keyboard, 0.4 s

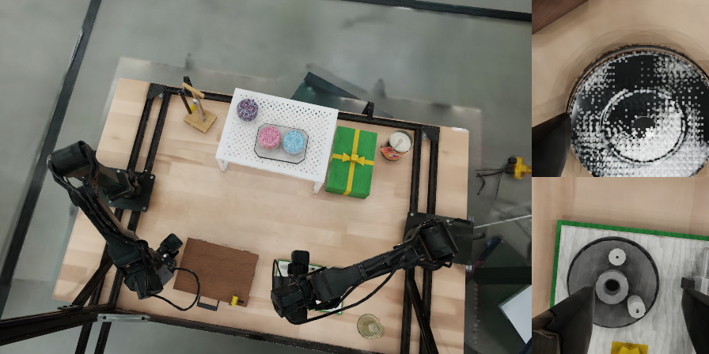R 70 1066 -18, -27 96 2, 7 0 100, 42. L -314 1128 41, 9 99 -9, -69 0 -73, 66. Camera 1147, 0 96 27, 100 0 0

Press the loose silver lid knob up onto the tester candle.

R> d2 r32 w35 i2 e2 j14 x12 L> d13 r48 w14 k2 q2 l5 x11
